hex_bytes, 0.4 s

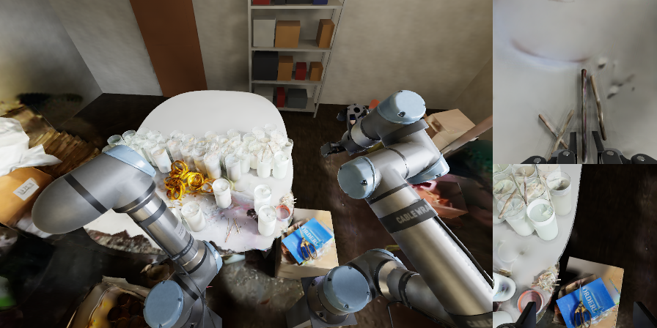R 313 506 509, -4 89 45, 100 0 9, 88. L -636 903 536, 0 100 1, 34 1 -94, 17. Camera 925, -2 73 68, 100 2 0

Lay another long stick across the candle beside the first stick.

8008008008008008000008137FF82A800800800CD9
